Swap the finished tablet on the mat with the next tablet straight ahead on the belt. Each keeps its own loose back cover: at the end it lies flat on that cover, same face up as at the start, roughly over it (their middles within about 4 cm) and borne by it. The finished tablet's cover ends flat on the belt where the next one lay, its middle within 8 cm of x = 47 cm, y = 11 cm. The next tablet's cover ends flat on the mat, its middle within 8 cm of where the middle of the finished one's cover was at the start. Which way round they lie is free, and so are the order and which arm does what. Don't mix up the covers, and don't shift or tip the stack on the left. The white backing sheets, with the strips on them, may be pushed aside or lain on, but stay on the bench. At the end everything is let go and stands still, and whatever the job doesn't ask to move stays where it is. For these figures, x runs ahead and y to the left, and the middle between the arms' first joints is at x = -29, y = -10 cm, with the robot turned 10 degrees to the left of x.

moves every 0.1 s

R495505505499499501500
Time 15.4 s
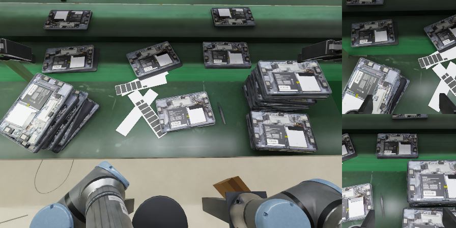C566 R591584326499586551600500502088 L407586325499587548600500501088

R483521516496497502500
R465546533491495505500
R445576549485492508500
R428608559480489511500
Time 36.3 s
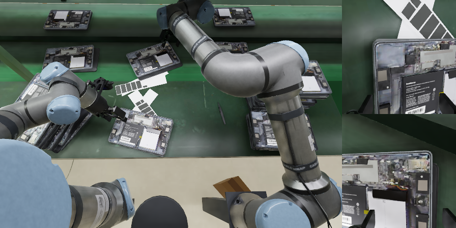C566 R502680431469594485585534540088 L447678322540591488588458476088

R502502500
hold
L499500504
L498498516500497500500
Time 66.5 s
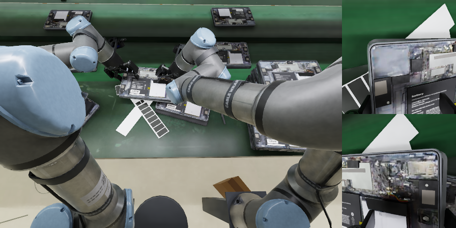C566 R497676369459591505591541488088 L456676374541591495591459489088

R498496523 L507499520
R498497524501497502500 L507498521
R498497524500497502500 L508498521500498498500
R499497525500497502500 L508498522
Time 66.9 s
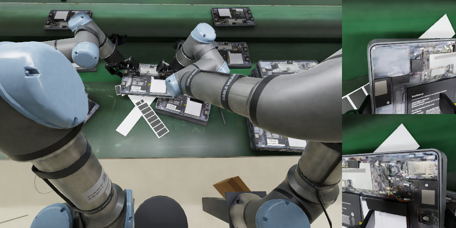C566 R498676375459591505591541490088 L456676379541591495591459491088

R499497525500497502500 L508498522
R498496522 L508498519
R498496521 L508498519500499499500
R498496521 L508499519
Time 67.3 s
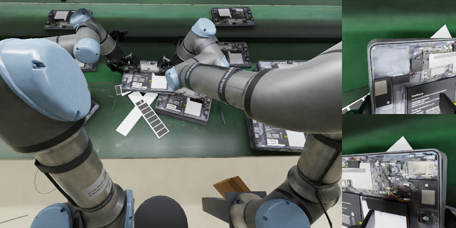C566 R499676381459591504591541491088 L457676384541591496591459492088

R498496522500498501500 L508499520500498499500
R498497523 L508499521
R498497524500497501500 L508499521
R498497524500497501500 L508498522
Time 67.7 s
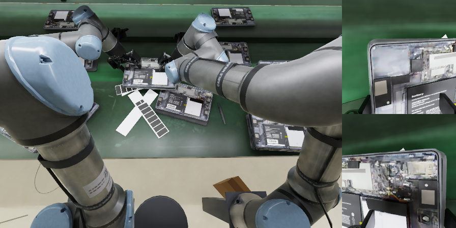C566 R499676386459591503591541492088 L457677389541591497591459494088

R498497524500497501500 L509498522500499499500
R498497523500497501500 L509498521
R498497523 L509498521500498499500
R498496523 L509498521
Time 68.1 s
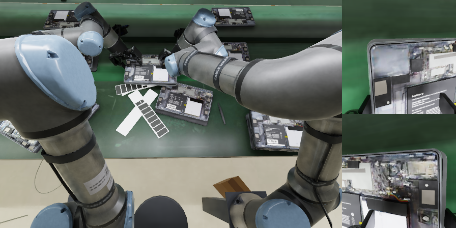C566 R500676392459591503591541494088 L458677394541591498591459495088

R498496524500498502500 L509498521
R498496524500497502500 L509498522500499498500
R498497524500497502500 L509498522
R498497524500497502500 L509498522500499498500
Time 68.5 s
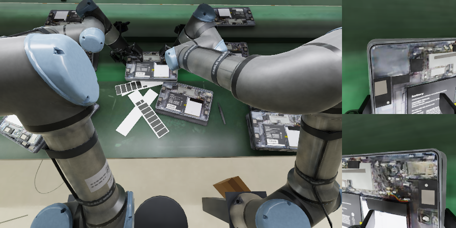C566 R501676398459591502591541495088 L459677400541591498591459496088

R498497524500497501500 L509498522
R497497524 L509498522500498499500
R497497518 L508498517
R497497518 L508498517
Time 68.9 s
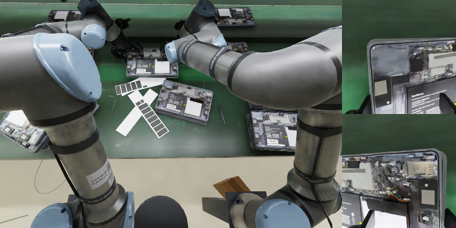C566 R501676404459591501591541496088 L459677405541591499591459498088

R497498518500498502500 L508499518
R497499520 L509500519500499499500
R497499522500497502500 L509500521
R497499517 L508500516
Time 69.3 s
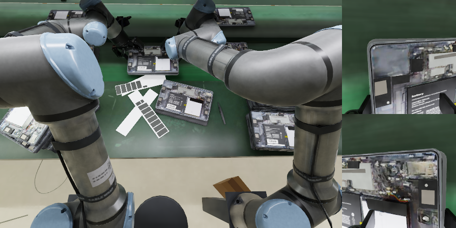C566 R502677409459591501591541497088 L460677409541591499591459499088

R497501517 L508502516
R496503516 L508505516500499499500
R497506518 L508507517
R496506516500498501500 L508507515
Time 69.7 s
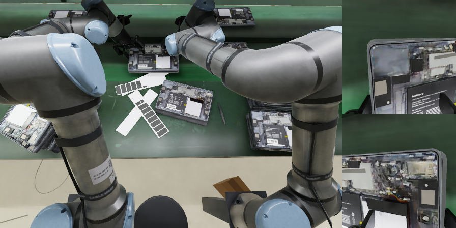C566 R502678413459591500591541498088 L460679413541591500591459500088

R496508515 L508509514
R496509513 L508510513500499498500
R496511512 L508511512
R496511510 L508511511
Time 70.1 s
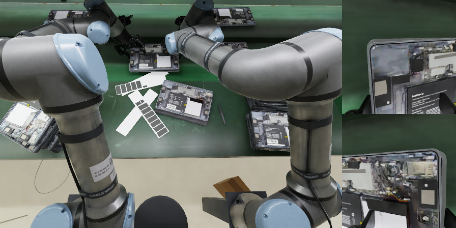C566 R503681417459591500591541499088 L461682416541591500591459501088

R496511508 L508511508
R496511505 L508511506
R495510504500498502500 L508510505
R495509503 L507510504
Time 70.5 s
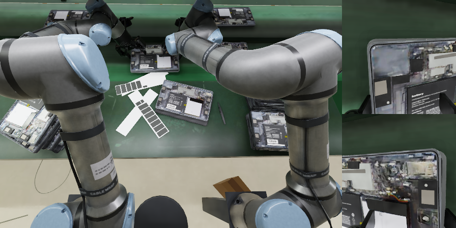C566 R503684418459591500591541499088 L461685418542591500591458501088

R495508502 L507509503
R495507502 L507508503
R495504501 L507505502
R495503501 L507504502
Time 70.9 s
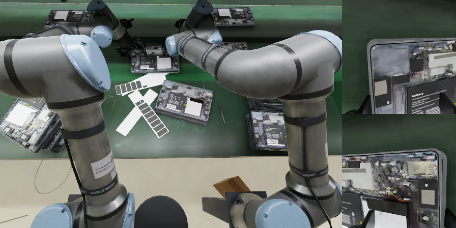C566 R503687419459591499591541500088 L461687418542591500591458501088

R495502500 L507503501
R496502500 L505502501
R497501499 L504502501
R497501499 L504501500
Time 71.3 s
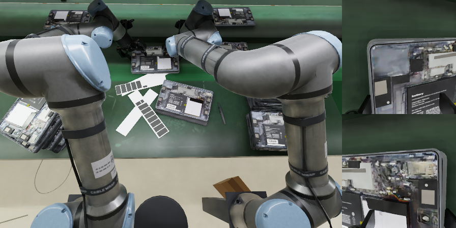C566 R503688419458591499591542500088 L461688418542591500591458501088

R498500499 L502501500
R499500499
R500500499 L500500500
R500500499 L499500500
R501499499
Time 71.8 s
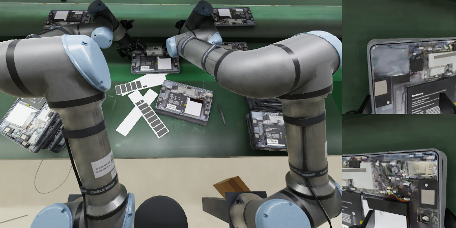C566 R503688419458591499591542501088 L461689418542591500591458501088

R502499499 L498499500
R503498499 L497498500
R503498499 L496498500
R504497499 L495497500
R505496500 L495497500
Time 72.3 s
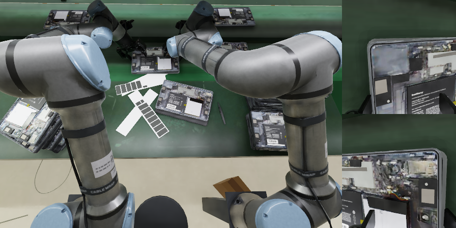C566 R503688419458591499591542501088 L461689418543590500590457501088

R505496500 L494496500
R506496500 L494496501
R505497500 L495496501
R504497500 L496496501
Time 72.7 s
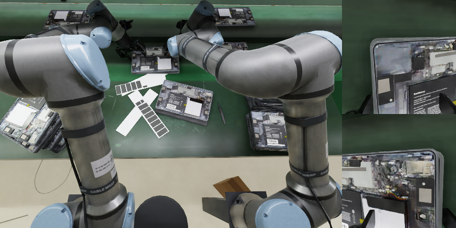C566 R504688419457591499591543501088 L460689418543590500590457501088

R503497500 L497496501
R502497499 L497496501
R502497499 L497496501
R502498499 L498497501
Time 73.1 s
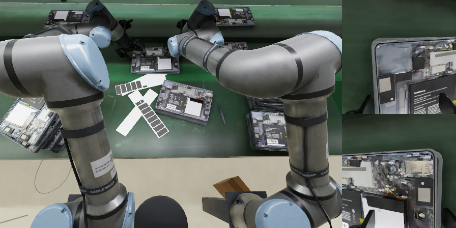C566 R505687419457590499590543501088 L460688418543590500590457501088

R501499500 L499498501
hold
hold
hold
R501480500 L499481500
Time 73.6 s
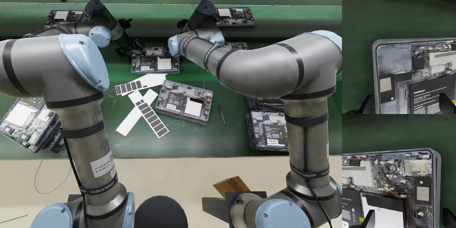C566 R505687419457590499590543501088 L459687419543590500590457501088

R502460500 L498461500
R503440500 L496441500
R504427500 L495428500
R503441500 L496442499
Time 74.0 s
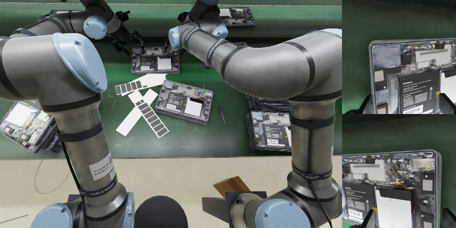C566 R506675419457590499590543501088 L459676419543590500590457501088

R503458500 L497459499
R502476500 L499477499
R501488500 L499488499
R500495501 L500495499
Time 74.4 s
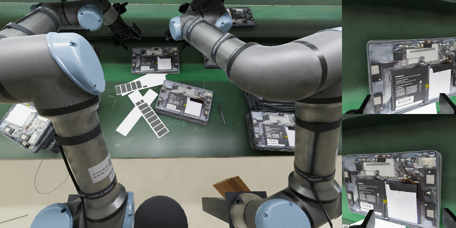C566 R506667419457590499590543501088 L458668419543590500590457501088

L500498500
R499503501
R499505500
R499505500
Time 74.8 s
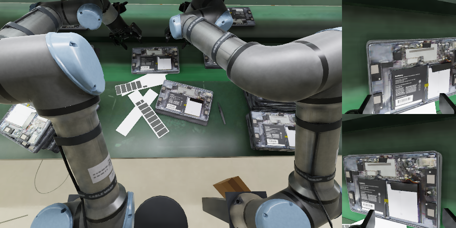C566 R506666419457590499590543501088 L458667419543590500590457501088

R499505500
R500505499
R500505499
R500503499
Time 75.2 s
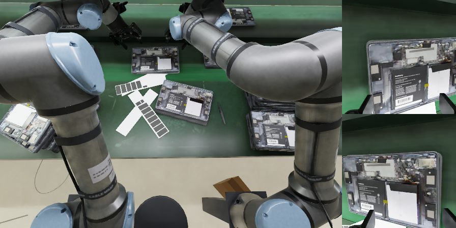C566 R506667419457590499590543501088 L458667419543590500590457501088

hold
hold
hold
hold
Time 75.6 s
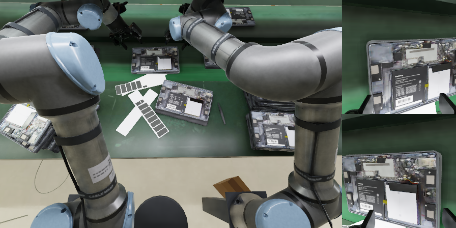C566 R506667419457590499590543501088 L458667419543590500590457501088

hold
hold
hold
hold
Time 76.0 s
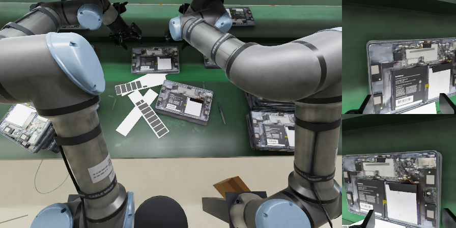C566 R506667419457590499590543501088 L458668419543590500590457501088

hold
R500498501
R500498501
hold
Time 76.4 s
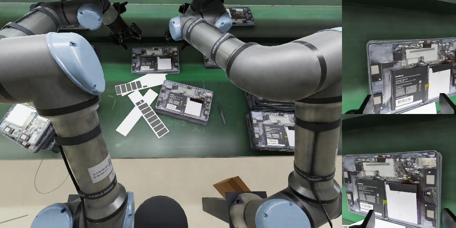C566 R506667419457590499590543501088 L458668419543590500590457501088

hold
hold
hold
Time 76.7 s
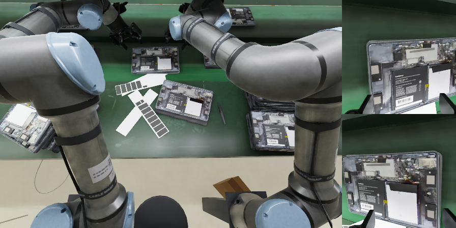C566 R506667419457590499590543501088 L458668419543590500590457501088

hold
hold
hold
hold
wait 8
done
